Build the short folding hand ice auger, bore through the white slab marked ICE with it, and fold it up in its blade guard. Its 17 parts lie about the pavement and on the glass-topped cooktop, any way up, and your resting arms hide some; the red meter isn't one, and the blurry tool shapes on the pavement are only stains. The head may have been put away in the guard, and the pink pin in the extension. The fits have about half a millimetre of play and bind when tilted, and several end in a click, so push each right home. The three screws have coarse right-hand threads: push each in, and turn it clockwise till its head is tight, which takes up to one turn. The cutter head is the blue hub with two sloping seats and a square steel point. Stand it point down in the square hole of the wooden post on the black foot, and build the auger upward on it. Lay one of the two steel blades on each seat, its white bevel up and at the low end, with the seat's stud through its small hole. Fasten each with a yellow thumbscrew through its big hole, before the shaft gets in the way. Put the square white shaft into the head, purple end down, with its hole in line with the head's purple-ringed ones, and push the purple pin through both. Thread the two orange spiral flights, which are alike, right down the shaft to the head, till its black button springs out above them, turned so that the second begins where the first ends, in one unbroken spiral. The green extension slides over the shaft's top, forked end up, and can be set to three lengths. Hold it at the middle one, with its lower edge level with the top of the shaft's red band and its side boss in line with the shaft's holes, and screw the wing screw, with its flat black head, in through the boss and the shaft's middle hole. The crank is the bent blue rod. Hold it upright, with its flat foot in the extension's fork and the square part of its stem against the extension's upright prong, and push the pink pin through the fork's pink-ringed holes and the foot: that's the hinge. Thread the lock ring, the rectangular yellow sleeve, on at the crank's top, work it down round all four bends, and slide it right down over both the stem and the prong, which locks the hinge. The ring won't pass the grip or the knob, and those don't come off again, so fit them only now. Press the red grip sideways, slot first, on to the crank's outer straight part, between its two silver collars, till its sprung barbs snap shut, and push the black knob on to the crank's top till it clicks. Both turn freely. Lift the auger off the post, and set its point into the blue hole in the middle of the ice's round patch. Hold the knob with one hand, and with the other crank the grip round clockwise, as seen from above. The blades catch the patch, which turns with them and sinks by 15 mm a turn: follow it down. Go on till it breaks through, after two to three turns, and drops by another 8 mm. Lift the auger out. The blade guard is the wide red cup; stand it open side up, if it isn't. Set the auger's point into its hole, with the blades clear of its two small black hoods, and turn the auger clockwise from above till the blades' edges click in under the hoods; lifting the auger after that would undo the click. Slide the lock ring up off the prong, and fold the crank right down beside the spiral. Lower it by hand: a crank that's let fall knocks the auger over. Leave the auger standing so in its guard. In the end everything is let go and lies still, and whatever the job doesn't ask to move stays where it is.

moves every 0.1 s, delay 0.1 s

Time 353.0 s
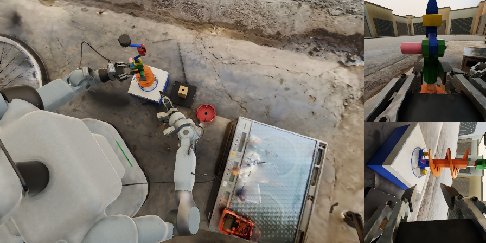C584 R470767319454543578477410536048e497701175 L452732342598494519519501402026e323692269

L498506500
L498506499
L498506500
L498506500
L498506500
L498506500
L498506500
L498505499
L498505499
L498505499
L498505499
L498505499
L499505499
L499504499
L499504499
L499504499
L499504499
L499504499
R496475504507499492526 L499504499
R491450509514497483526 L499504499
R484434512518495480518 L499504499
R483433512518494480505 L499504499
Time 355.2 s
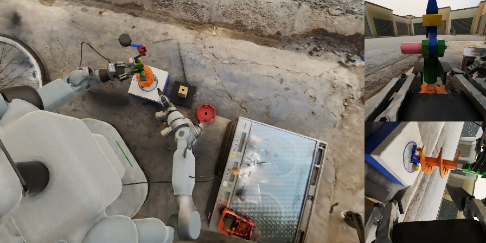C584 R469755321460540582461411524072e498699172 L452732342598494519519500402026e323692269

R484435511517495480500 L499504499
R485434512517495480500 L499504499
R484435511517494481500 L499504499
R486435511517495480500 L499504499
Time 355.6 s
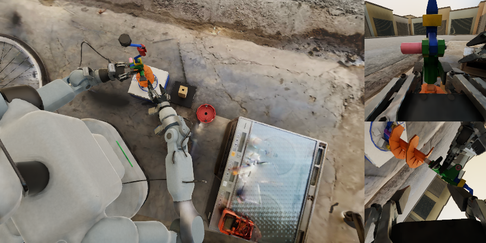C584 R464730326464530588435424500074e502695169 L452732342598494519519500402026e323692269

R486436510517495480500 L499504499
R485435510518495480500 L499504499
R487436510518495480500e508496510 L499504499
R486437510517495480500e508496514 L499504499
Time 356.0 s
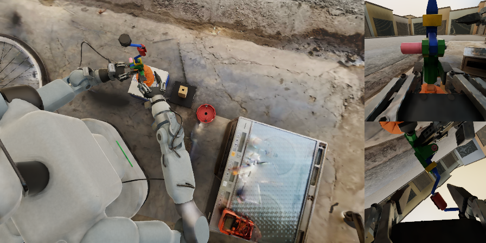C584 R460705330465519592416450479074e506692172 L452732342598494519519500402026e323692269

R486435512517495480500 L499504499
R486434512518495480500 L499504499
R486434511518495480500 L499504499
R485436510517495480500 L499504499
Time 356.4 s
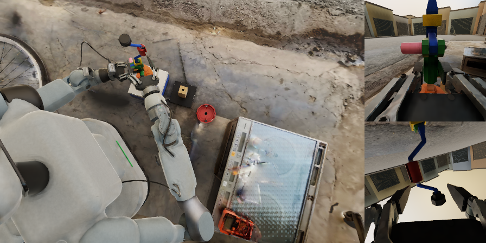C584 R455680334463506593408483465074e510689178 L452732342598494519519500402026e323692269

R490460506510497488500 L499504499
R495485501503499497500 L499504499
L499504499
L499504499
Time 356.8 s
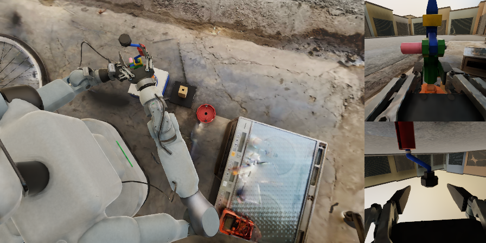C584 R452668336461501592408501461074e514686184 L452732342598494519519500402026e323692269

L499504499
L499504499
L499504499
L499504499
L499504499
L499504499
L499504499
L499504499
L499504499
R497500507500500500495 L499504499
R494501513500500500495 L499504499
R495501511 L499504499
R497501509 L499504499
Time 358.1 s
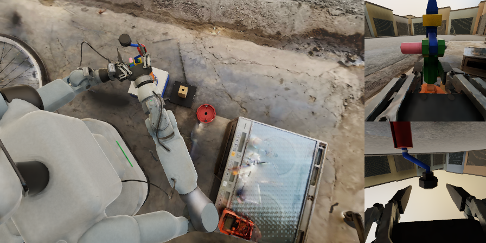C584 R450667339460501592408500460070e514687187 L452732342598494519519500402026e323692269

R498501509 L499504499
R497501509 L499504499
R499501506 L499504499
R499500505 L499504499
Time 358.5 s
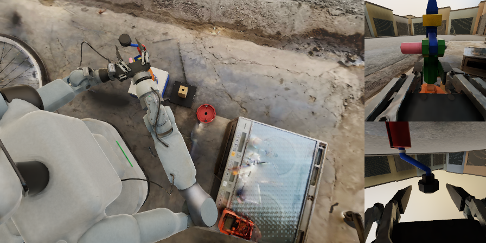C584 R449668342460501592408500460070e513687191 L452732342598494519519500402026e323692269

R499500505 L499504499
R499500506 L499504499
R499500507 L499504499
R499500505 L499504499
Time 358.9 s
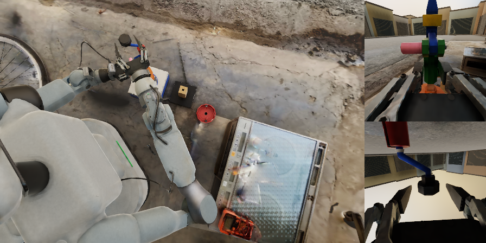C584 R448668344460501592408500460070e513688193 L452732342598494519519500402026e323692269

R500501502 L499504499
L499504499
L499504499
L499504499
L499504499
L499504499
L499504499
L499504499
L499504499
L499504499
L499504499
L499504499
L499504499
R500500500500500500460 L499504499
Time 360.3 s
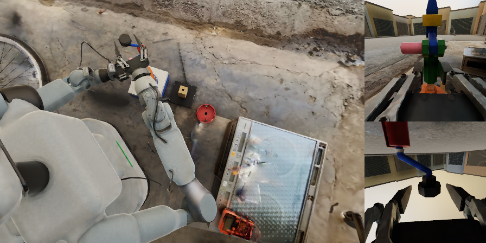C584 R448668345461501592408500461070e513688194 L452732342598494519519500402026e323692269

R500500500500500500460 L499504499
R500500500500500500460 L499504499
R500500500500500500460 L499504499
R500500500500500500460 L499504499
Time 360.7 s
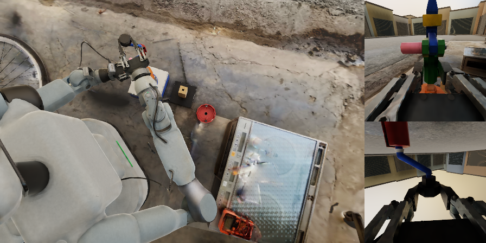C584 R448668345461501592408500461040e513688194 L452732342598494519519500402026e323692269

R500500500500500500460 L499504499
L499504499
L499504499
L499504499
L499504499
L499504499
L499504499
L499504499
L499504499
L499504499
L499504499
L499504499
L499504499
L499504499
L498504499500500501514
L498504499500500501514
L498504499500500501512
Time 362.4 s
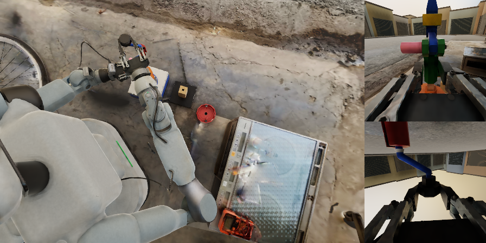C584 R448668345461501592408500461040e513688194 L452732342598495519519501402031e323692269

L500500499500500500505
hold
hold
hold
L483500496500500500525
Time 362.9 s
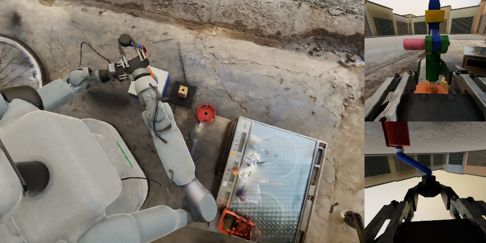C584 R448668345461501592408500461040e513688194 L451733342598495520520500402039e323691268

L466501492500500500525
L456501493501498501517
L457499493502498501500
L469486495507493503500
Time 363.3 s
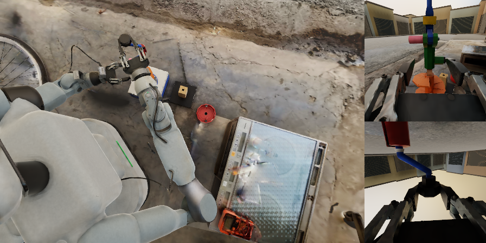C584 R448668345461501592408500461040e513688194 L438733339598495520520501402063e318685263

L480476497511487506500e498477451
L498454498514487507500
L511441502516489509500
L522432507511501506500e477468515
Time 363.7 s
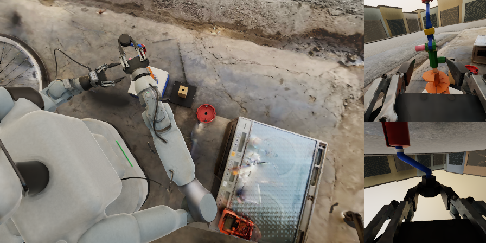C584 R448668345461501592408500461040e513688194 L432724338593502535534520408063e316675250

L526433509503512504500e459464562
L528448507497523503500
L526458507492528500500
L522471512490529499500
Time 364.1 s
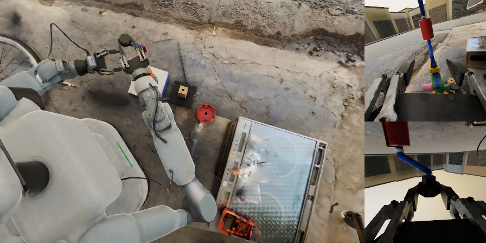C584 R448668345461501592408500461040e513688194 L442702341599507516514519403063e307665270

L519478516489529498500e511486606
L517484517489528497500e524486603
L516488518489528496500
L509496513493516498500
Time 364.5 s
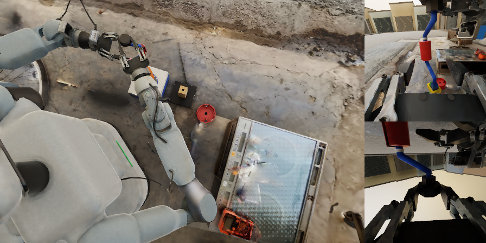C584 R448668345461501592408500461040e513688194 L450692344596500471471502404063e310659309

L504502510
hold
L501497499
L501497500
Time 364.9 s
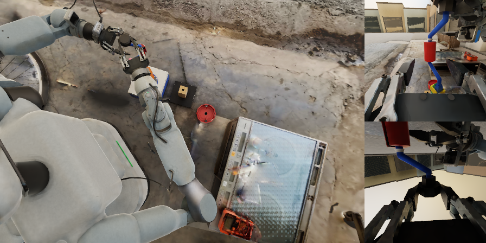C584 R448668345461501592408500461040e513688194 L451692347593499463463498407063e316658322

L501497500
L501497500
L501497499
L501497499
L501497499
L501497499
L501497499
L501497499
L510495496500500499496
L516493494
L514495492501501499500
L511497493
L511499494
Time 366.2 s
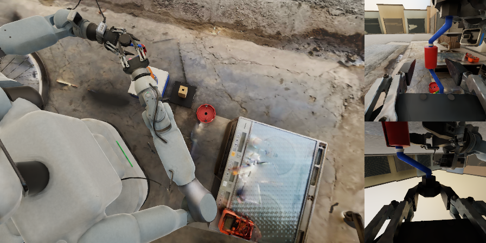C584 R448668345461501592408500461040e513688194 L456690345593498464464499407060e317658323

L510499494
L506500495
L506500496
L507500496
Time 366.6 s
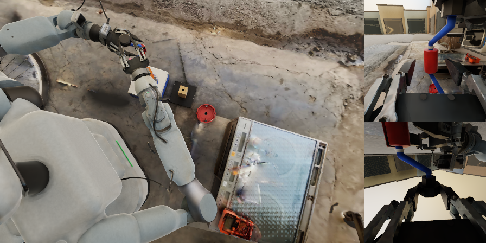C584 R448668345461501592408500461040e513688194 L459690344593498464464500407060e318658325

L507500496
L507500496
L506500497
L503500497
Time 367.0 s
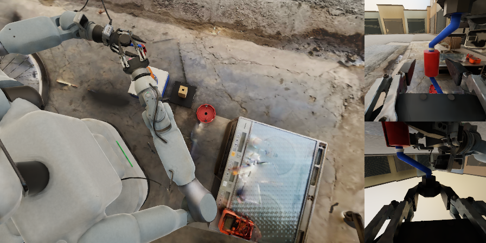C584 R448668345461501592408500461040e513688194 L461690343593498464464500407060e319658326

L501501498
hold
hold
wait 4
L500500500500500499460
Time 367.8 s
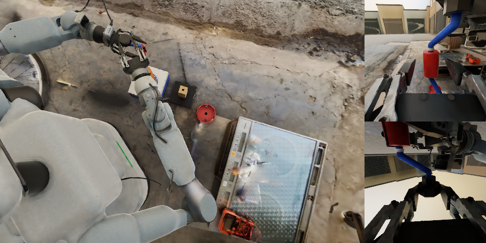C584 R448668345461501592408500461040e513688194 L462690342593498463463500407060e319658327

L500500500500500499460
L500501501499499500460
L499500501500499500470
L499500500500500500473
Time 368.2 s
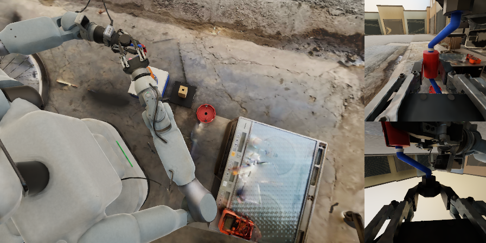C584 R448668345461501592408500461040e513688194 L462690342593497464464500407029e319658327

L499500501500500500473
L499500501500500500473
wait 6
R499500500 L499501489
R498501499 L497502477
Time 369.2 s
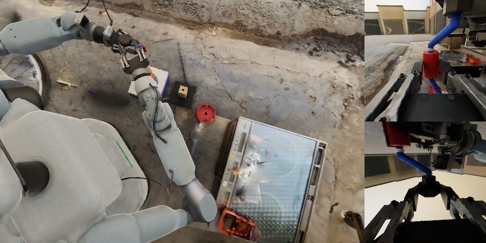C584 R448668345460501592408500460040e513688194 L462690342593497464464500407029e318658326

R497501499 L491503471
R498502500 L485503472
R499503501 L480504479
R501503501 L477504484e485490479
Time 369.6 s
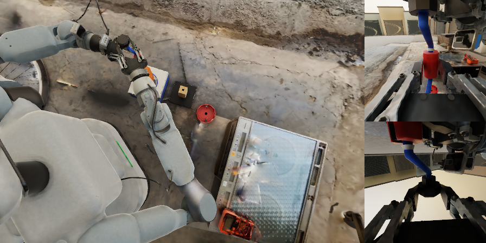C584 R446668345460501592408500460040e512688194 L458690332593496464464501407029e314658319

R501503500 L475504493e487489482
R501503500 L473505498
R501503501 L475505507
R502503501 L477505513
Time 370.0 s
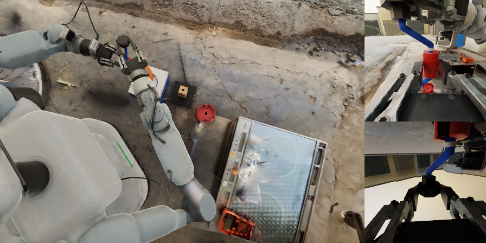C584 R446669345460501592408500460040e512688194 L448691330593496463463501407028e309656311

R502503500 L481505520
R501503500 L485505524
R501503500 L493505527
R501503500 L499505529
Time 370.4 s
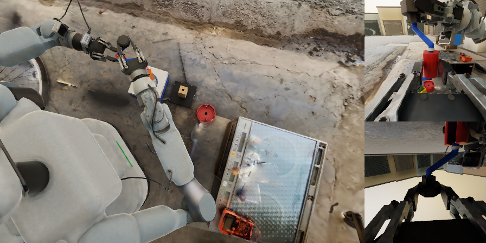C584 R446669345460501592408501460040e512688194 L441691336593496463463500407028e309655311

R500503500 L506505528
R499503500 L511505526
R498503499 L518505520
R497503499 L522505516
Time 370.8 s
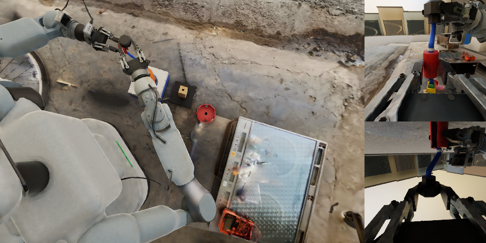C584 R447670345461501592408501461040e512688194 L444692347593496463463501407028e313655319

R497503499 L525505507
R497503499 L526505501
R497503499 L524505492
R497503499 L523505486
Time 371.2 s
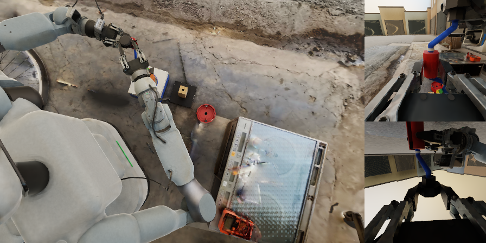C584 R447670345461501592408501461040e512689193 L454692350593496464464501407028e318655327

R497503499 L519505478
R497503499 L515505473
R497503499 L507504469
R498503499 L501504468
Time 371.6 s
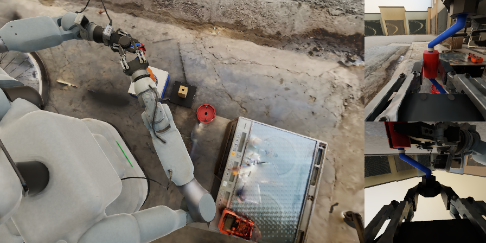C584 R447671345461501592408501461040e512689193 L461693344594497465465501406028e319655328

R499503500 L493505469
R501503500 L488505471
R501503500 L482505478
R502503500 L478504483
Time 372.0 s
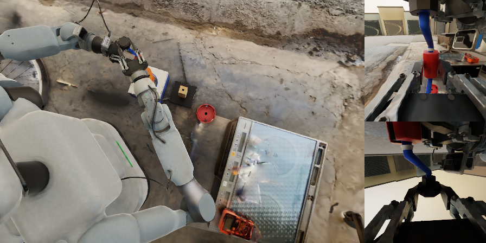C584 R446672345460501592408500460040e511689193 L458694333593496464464501407028e315656322

R502503500 L475504491
R502503501 L473505497
R501503500 L475505506e491502480
R501503500 L476505512e493503484
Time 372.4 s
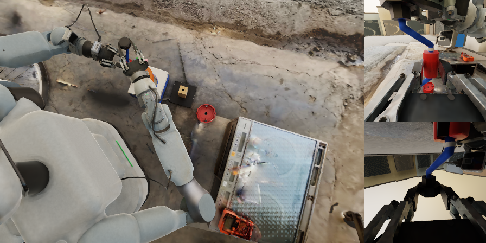C584 R446672345460501592408500460040e511689193 L448694329593496463463501407028e310655314

R501503501 L481505519
R502503501 L485505524
R501503500 L492505527
R500503500 L497505529
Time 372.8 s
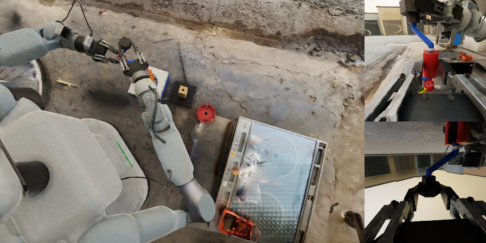C584 R446673345460501592408501460040e511689193 L441695336593496463463500407028e310656312

R500503500 L505505528
R499503499 L511505526e512508517
R499503499 L517505521e514509518
R498503499 L521505517
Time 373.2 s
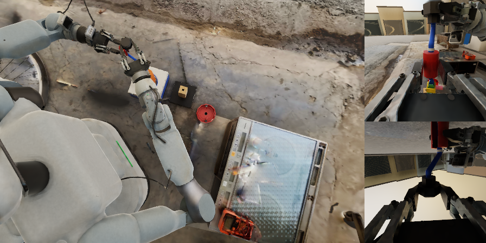C584 R447674345461501592408501461040e511689193 L444695346593496463463501407028e314657319

R497503499 L525505509
R496503499 L526505502
R496503499 L525505493
R497503499 L524505487
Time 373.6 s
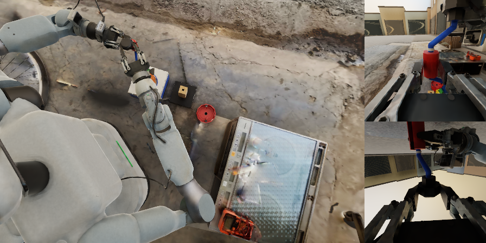C584 R447674345461501592408501461040e511689192 L453696350593496464464500407028e319658326

R497503499 L519505479
R497503499 L515505474
R498503499 L508504470
R498503499 L503504468
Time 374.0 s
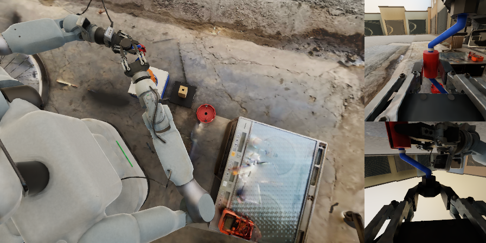C584 R447675345461501592408501461040e511690192 L461697344594497465465501406028e320659328

R499504500 L496506471e490506483
R500505500 L492507476e490507482
R501506500 L491507482
L496502491
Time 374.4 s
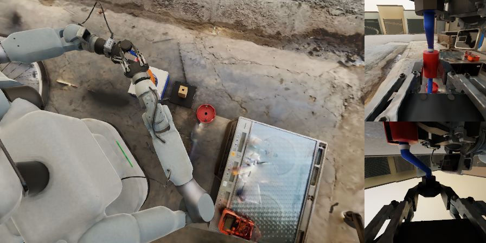C584 R446677345460501592408500460040e511690192 L459699334593497464464500407028e317661322

L495501494
R500500500 L493501495
L493502495
R501501500 L494502496e496505489
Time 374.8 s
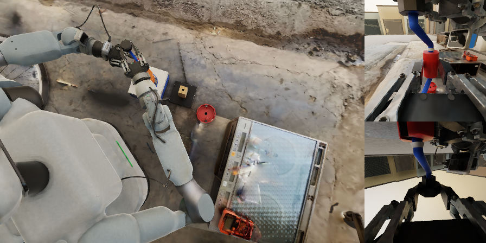C584 R446677345460501592408500460040e511690192 L457699331593497463463500407028e315661319

L494502496e496506488
L495502497
R500502500 L495503497
L496503497
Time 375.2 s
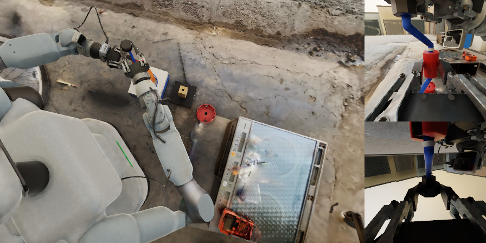C584 R446677345461501592408500460040e510690192 L455699330593497464464500407028e314662316

L498503498
L499503498
L499503498
L499503499
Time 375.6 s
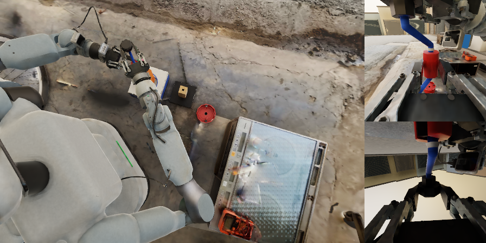C584 R447677345461501592408500461040e510690192 L454699330593496464464500407028e313662315

L499503499
L499503499
L499503499
L500503499
L500503499
L500502499
L500502499
L500502499
L500502499
R500500500500500500515 L499502499500500501515
R500500500500500500515 L499502499499500501515
R500500500500500500513 L499502499499500501512
L501498501
R499498499 L501497501
